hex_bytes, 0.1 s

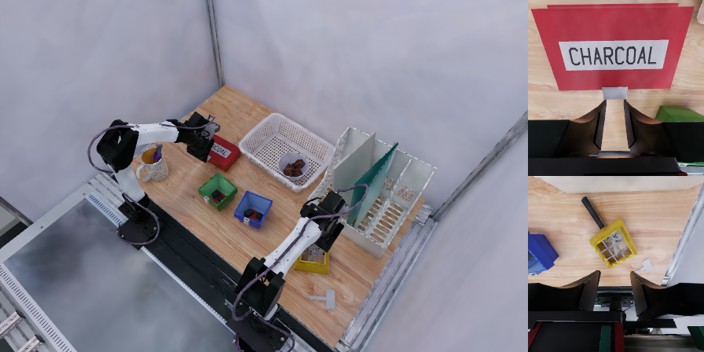R 172 1072 448, 21 94 26, 77 0 -63, 59. L -262 1175 869, 25 90 34, 81 -1 -58, 29. Camera 1235, 0 84 55, 100 0 0

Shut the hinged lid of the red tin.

8008008008008008004AF8017FA8018008008003EB
